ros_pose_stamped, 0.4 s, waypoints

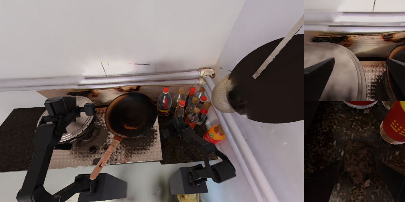R 320 -230 40, 52 14 -84, 25 -97 0, 64. L 357 307 357, 87 0 -49, 0 -100 0, 86. Camera -60 -62 885, 62 -3 -79, -6 -100 -2
right_pose: {position: {x: 0.3200, y: -0.2302, z: 0.0401}, orientation: {x: -0.952, y: -0.122, z: -0.276, w: 0.038}}
right_gripper: {position: 0.0643}
left_pose: {position: {x: 0.3566, y: 0.3068, z: 0.3575}, orientation: {x: -0.863, y: 0.001, z: -0.506, w: 0.001}}
left_gripper: {position: 0.0860}

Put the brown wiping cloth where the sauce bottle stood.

right_pose: {position: {x: 0.3078, y: -0.2293, z: 0.0596}, orientation: {x: -0.955, y: -0.124, z: -0.268, w: 0.038}}
right_gripper: {position: 0.0653}
left_pose: {position: {x: 0.3566, y: 0.3068, z: 0.3574}, orientation: {x: -0.863, y: 0.001, z: -0.506, w: 0.001}}
